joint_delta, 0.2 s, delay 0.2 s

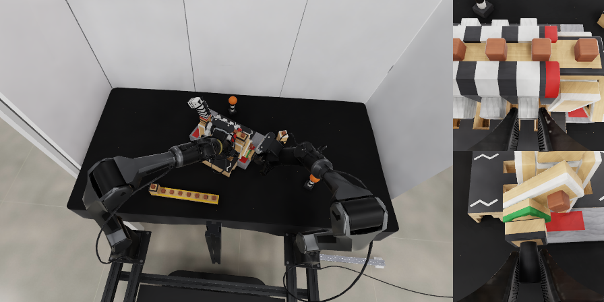R joints 10 82 -42 52 37 -86, 285 -145 101, 33 55 -77, 86 -52 -1, 17. L joints -55 100 -73 33 35 -47, 323 -21 130, 55 -28 -78, -47 -88 -1, 15. Camera -158 -24 922, 50 0 -87, 3 -100 2

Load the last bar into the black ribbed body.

R471548489541497432483 L499497504509494489485
